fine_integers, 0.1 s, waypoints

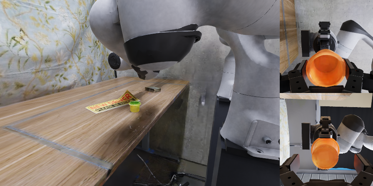R 474 -158 219, -1 100 -1, -100 -1 -3, 82. L 478 -100 222, 0 -100 0, 0 0 100, 54. Camera 119 753 254, 41 -88 -25, -91 -42 0
47442,-15830,21910,-12382,11936,11881,8217,47830,-10008,22239,15741,8,57,5388

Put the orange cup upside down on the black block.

47654,-14360,22257,-12149,12089,12111,8156,47827,-10043,22236,15821,27,29,1392
